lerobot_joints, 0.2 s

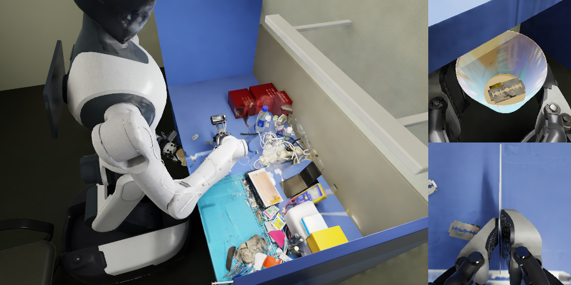R joints -65 -73 52 -85 -69 -56 30, 356 68 60, 1 86 -51, 100 0 1, 2. L joints 114 -80 -69 -65 107 -7 52, 165 75 -71, 75 -64 -16, -65 -76 0, 68. Camera 116 -694 935, 17 62 -76, 96 -27 0
{"right_j1.pos": -64.5, "right_j2.pos": -72.9, "right_j3.pos": 52.4, "right_j4.pos": -84.5, "right_j5.pos": -69.3, "right_j6.pos": -55.8, "right_j7.pos": 29.8, "right_grip.pos": 2, "left_j1.pos": 114.0, "left_j2.pos": -79.9, "left_j3.pos": -69.1, "left_j4.pos": -65.2, "left_j5.pos": 106.7, "left_j6.pos": -6.6, "left_j7.pos": 51.7, "left_grip.pos": 56}

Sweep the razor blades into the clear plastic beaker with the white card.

{"right_j1.pos": -64.3, "right_j2.pos": -72.4, "right_j3.pos": 48.9, "right_j4.pos": -82.8, "right_j5.pos": -71.6, "right_j6.pos": -53.2, "right_j7.pos": 25.2, "right_grip.pos": 0, "left_j1.pos": 114.0, "left_j2.pos": -79.9, "left_j3.pos": -69.1, "left_j4.pos": -65.2, "left_j5.pos": 106.7, "left_j6.pos": -6.6, "left_j7.pos": 51.7, "left_grip.pos": 41}
